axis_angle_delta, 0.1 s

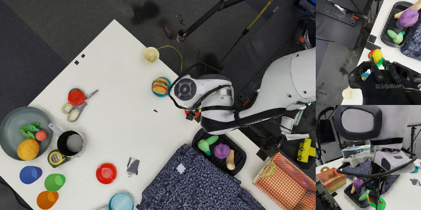R 336 -278 148, -15 20 -97, 93 37 -6, 31. Camera 551 -309 1215, -10 -9 -99, -67 74 0

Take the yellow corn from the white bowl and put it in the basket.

position: 0.2 8.4 1.8; rotation: 0.12 -0.30 0.95 11.1; gripper: 0.0
